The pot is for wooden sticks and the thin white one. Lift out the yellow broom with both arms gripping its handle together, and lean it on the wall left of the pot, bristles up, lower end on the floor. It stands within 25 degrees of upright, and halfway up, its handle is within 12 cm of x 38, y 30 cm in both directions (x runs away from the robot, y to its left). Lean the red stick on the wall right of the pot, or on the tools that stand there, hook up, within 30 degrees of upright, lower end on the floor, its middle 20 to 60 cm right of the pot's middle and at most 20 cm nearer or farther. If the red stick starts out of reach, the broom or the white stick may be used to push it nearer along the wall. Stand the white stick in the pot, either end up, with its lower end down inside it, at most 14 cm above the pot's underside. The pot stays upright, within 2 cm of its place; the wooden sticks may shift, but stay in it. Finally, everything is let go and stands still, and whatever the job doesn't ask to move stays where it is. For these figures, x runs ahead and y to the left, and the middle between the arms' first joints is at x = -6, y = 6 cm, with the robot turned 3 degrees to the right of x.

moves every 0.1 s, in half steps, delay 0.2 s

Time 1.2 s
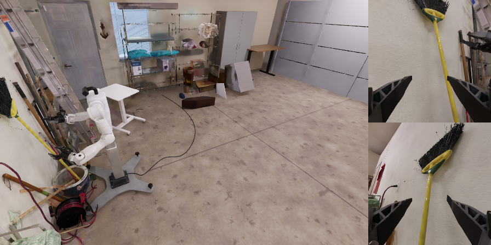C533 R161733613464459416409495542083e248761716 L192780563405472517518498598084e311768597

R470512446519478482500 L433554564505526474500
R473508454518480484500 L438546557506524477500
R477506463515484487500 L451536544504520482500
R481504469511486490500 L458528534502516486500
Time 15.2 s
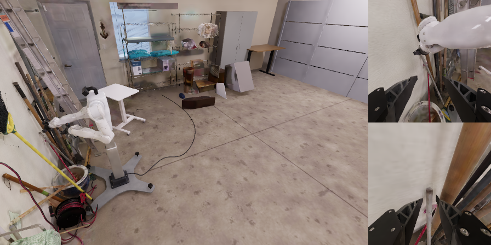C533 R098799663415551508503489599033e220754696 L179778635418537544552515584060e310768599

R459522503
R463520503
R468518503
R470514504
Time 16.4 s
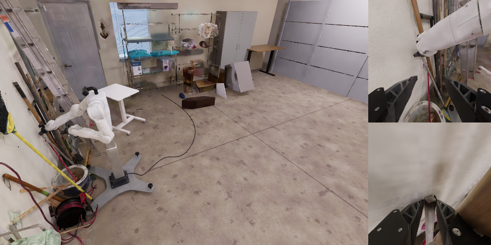C533 R083809665415552507502489599023e205739680 L179778635418537544552515584060e310768599

R498498504e495492491
Re493490490
Re493488490
Re493488490
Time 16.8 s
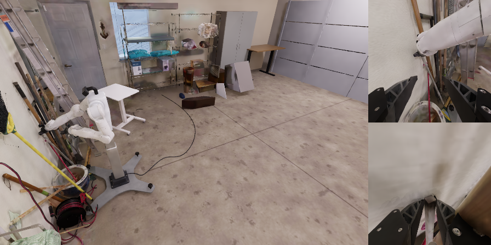C533 R083808665415552507502489599023e205740681 L179778635418537544552515584060e310768599

Re493488490
Re493488490
Re493488490
Re493488490
R514484493501500503490
R527470488502500505490
R543462483498498508490
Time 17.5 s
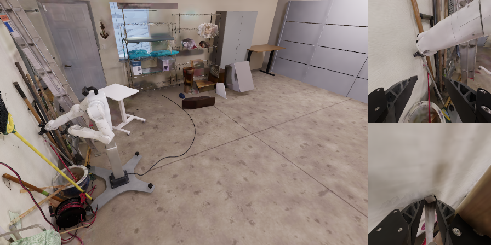C533 R083806664414551508502489599023e208743683 L179778635418537544552515584060e310768599

R552460482498498508490
R563444483498492510490
R571430484496486509490
R579416495493480510490
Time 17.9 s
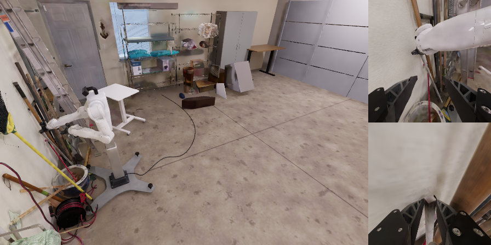C533 R093796660411545505500490599023e218752695 L179778635418537544552515584060e310768599

R584408499491474509490
R587404507492474512490 L486506511
R585404513493478515490 L472510522
R587406516493480515490 L451514539
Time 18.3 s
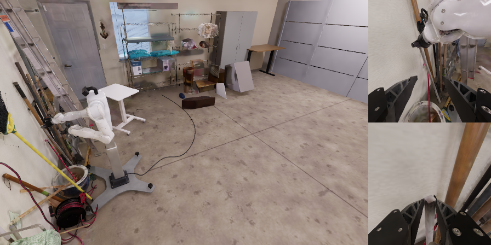C533 R109776659408537487485495599023e231756712 L178779636419538544552515584060e308768600

R586406520492482516490 L434518551
R553446514496490509490e544492542 L455508534e454500509
R553450518498492510490 L441508546
R536466512498494508490e533490529 L455510530e454496505
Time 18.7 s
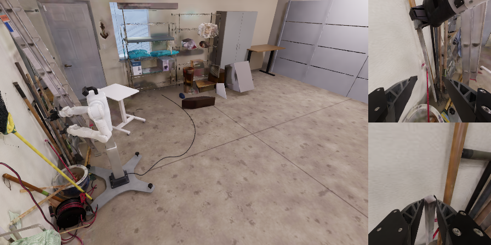C533 R122759661407528476474498597023e242754726 L170783643419538544552515584060e301768603

R516486508e513494515 L480496519e474498490
R503506503e502500501 L495494496e491500476
R534460511497494507490 L461518528
R534460511497494507490e530484529 L461518528e456492504
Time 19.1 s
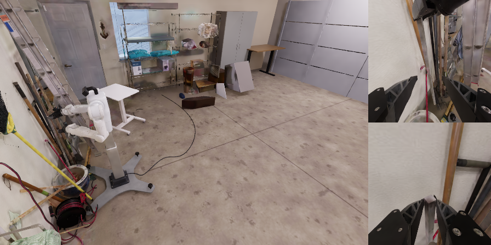C533 R128754663407523472471497596023e248752732 L163783648418537544552514584060e292768604

R545454521497494512490 L447510548
R531476514497496507490e534484527 L460506525e456490504
R514492509e515492511 L482496516e476494491
R531474514499496506490 L461506526
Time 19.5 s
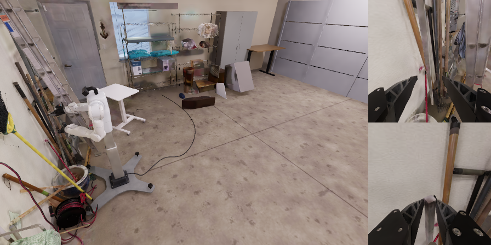C533 R135746666407516468467498594023e253750736 L156788654418538544552515584060e285766605

R529470513498496508490e532484521 L466516522e461488504
R532474517498494508490 L465504532
R538470522496492509490 L457506531
R536470523498496508490 L464506530
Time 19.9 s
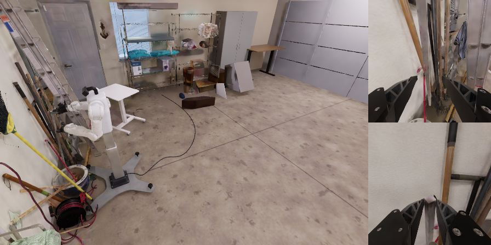C533 R141740668407510464464498593023e260746741 L149790660418538544552515584060e277764606

R525484518500498504490 L475496521
R512494508 L487496509
R505500504 L495498502
hold
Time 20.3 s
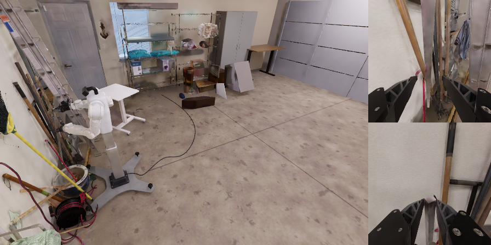C533 R146735671408506461461497592023e267743743 L144791664419538544552515584060e272761608

hold
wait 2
L482506509497500501495
Re501502498 L482508509497500501495e477488498
L473504516
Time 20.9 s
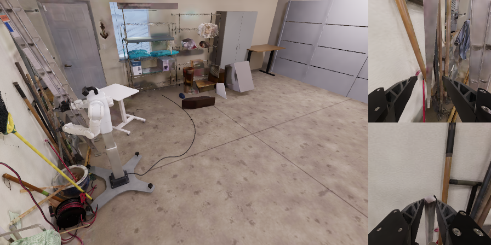C533 R146735671408506461461497592023e267743743 L143792664418538544552515584059e271760609

Re500500500 L481504509499500502493e473486496
Re500500500 L491500505500500500494e484492488
Re500500500 Le491498482
L476512504
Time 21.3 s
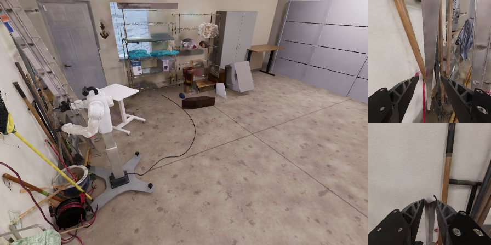C533 R146735671408506462461497592023e268743743 L139793667418537544552515584052e265757609

Re500500500 L478512505e471480502
Re500500500 L489498506e481488493
Re500500500 L497494503e491496487
L477510507
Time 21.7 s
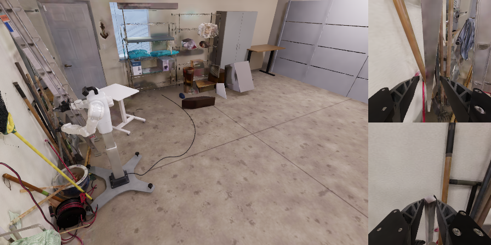C533 R146735671408506462461497592023e268743743 L137794668418538544552515584050e261755608

Re500500500 L477510507e470474508
Re500500500 L490498508e481484498
L485498509
Re500500500 L487506500e481484502
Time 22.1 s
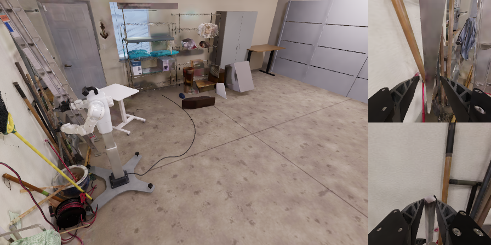C533 R146735671408506462461497592023e268743743 L134795670418537544552515584050e256751608

Re500500500 L494498504e486490496
Re500500500 L498494504e493494492
L488504503
L488504503499500502460
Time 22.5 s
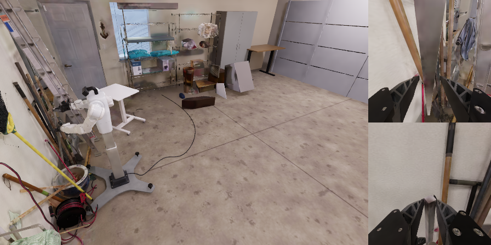C533 R146735671408506462461497592023e268743743 L133796670418538544552515584050e253749609

L495498506499500502460
L500496504500500500464
L500500500500500500483
L500500500500500500483
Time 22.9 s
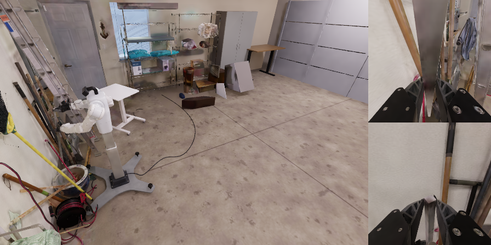C533 R146735671408506461461497592023e267743743 L131796670418537544552516584018e252747609

L500500500500500500483
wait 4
R487492490496498498490 L493492486499500497490
R476482480495498496490 L487484472497498497490
R476466480495496496490 L487468465495496496490
R479456488494494495490 L492460470494494495490
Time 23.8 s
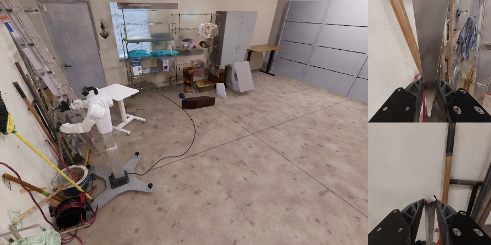C533 R144734669408507461461499592023e264744743 L130795668418539543552516584018e252747608

R484450492491492496490 L498452471491492496490
R487450494491492496490 L501450470491492496490
R490452489492492494490 L505452465493492497490
R492452483494490495490 L506452459493490497490
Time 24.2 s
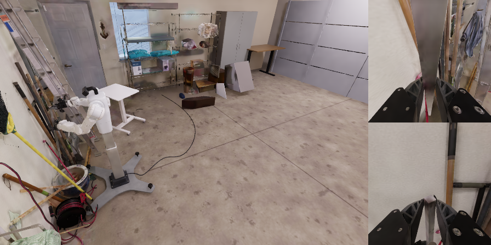C533 R141726668410508457457505590023e257745742 L130788663419545537549518585019e252748604

R495452473494490495490 L507452451493490497490e504504462
R495454467494492495490 L510454445495490497490e504504458
R498454451495490497490 L510454430495490497490
R501454441496490498490 L513454420495488497490
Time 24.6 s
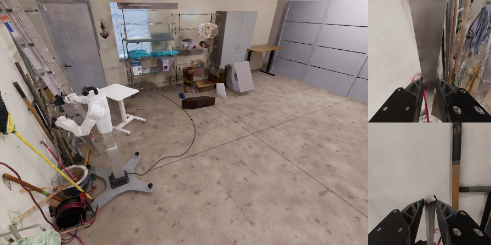C533 R140716662414511450451513586023e247745740 L132778655419551529544520588018e254750597

R508460426499488497490 L516460408496488498490
R510462416499488497490 L518462403498488499490
R511470415501488498490 L519470401500488500490
R510474416501490498490e429480472 L518476405500488500490
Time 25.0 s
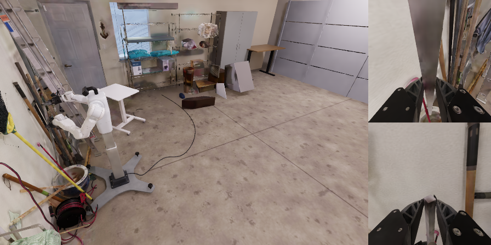C533 R141709650418511444446515583023e236744736 L135771641419553523539520590018e256752590

R509482423501492498490e438478471 L516484413498490499490
R509484427502492501490 L515486421500492500490
R507490442 L513490438500494500490
R506492454501496498490 L510494450500494500490
